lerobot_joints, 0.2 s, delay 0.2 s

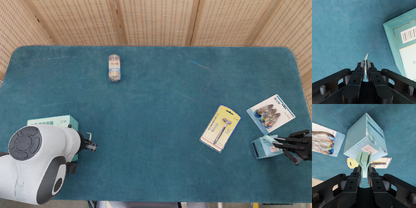R joints -10 13 -28 -136 58 122 -6, 436 -436 129, 32 57 -76, -87 50 1, 11. L joints -19 -13 24 -169 10 169 143, 377 249 125, 21 -4 -98, 21 98 0, 4. Camera 245 -13 876, 37 3 -93, 9 -100 0
{"right_j1.pos": -10.4, "right_j2.pos": 12.6, "right_j3.pos": -27.9, "right_j4.pos": -135.8, "right_j5.pos": 57.6, "right_j6.pos": 121.6, "right_j7.pos": -6.3, "right_grip.pos": 13, "left_j1.pos": -19.2, "left_j2.pos": -13.2, "left_j3.pos": 24.3, "left_j4.pos": -169.4, "left_j5.pos": 9.6, "left_j6.pos": 169.0, "left_j7.pos": 142.7, "left_grip.pos": 5}

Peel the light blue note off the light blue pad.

{"right_j1.pos": -10.2, "right_j2.pos": 14.6, "right_j3.pos": -27.7, "right_j4.pos": -135.5, "right_j5.pos": 59.4, "right_j6.pos": 122.6, "right_j7.pos": -8.0, "right_grip.pos": 1, "left_j1.pos": -19.2, "left_j2.pos": -13.2, "left_j3.pos": 24.3, "left_j4.pos": -169.4, "left_j5.pos": 9.6, "left_j6.pos": 169.0, "left_j7.pos": 142.7, "left_grip.pos": 0}
